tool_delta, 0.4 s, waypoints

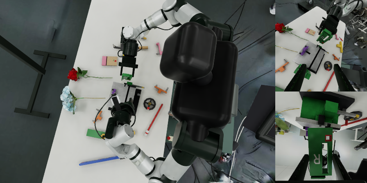R -60 1042 344, -14 38 -91, 99 14 -9, 59. L -70 967 158, 4 67 74, 93 -29 22, 69. Camera 1250, 0 97 22, 100 0 0

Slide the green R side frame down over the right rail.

R493497517509487520459 L513504506508500524501
